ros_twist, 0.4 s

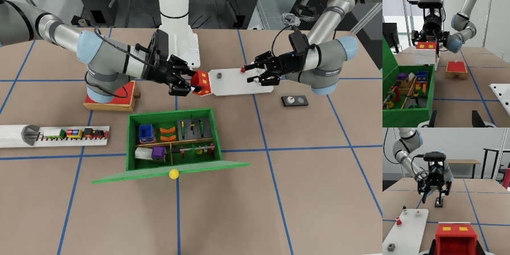R 444 68 271, -1 90 -44, 100 1 1, 57. L 372 270 226, 0 -93 -37, -100 0 1, 54. Camera 804 7 707, -41 7 -91, 6 100 5

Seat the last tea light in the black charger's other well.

right_twist: {linear: {x: 0.018, y: -0.027, z: 0.000}, angular: {x: -0.28, y: -0.01, z: 0.02}}
right_gripper: {position: 0.017}
left_twist: {linear: {x: -0.027, y: 0.038, z: -0.032}, angular: {x: 0.26, y: 0.01, z: 0.00}}
left_gripper: {position: 0.054}
